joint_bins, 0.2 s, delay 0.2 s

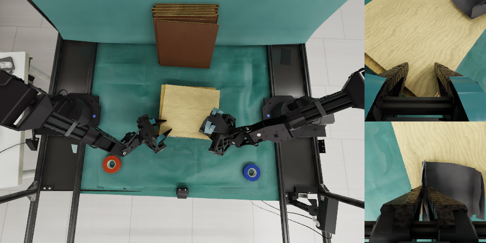R joints 22 -3 38 -29 35 69, -90 -111 92, 10 47 -88, 91 -39 -10, 3. L joints -30 12 41 -88 -52 44, -56 63 83, 47 -74 -48, -84 -54 -1, 37. Camera -162 16 794, 17 -2 -98, 0 -100 2

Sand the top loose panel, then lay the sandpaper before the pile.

128 128 128 128 128 128 0 128 128 128 128 128 128 155
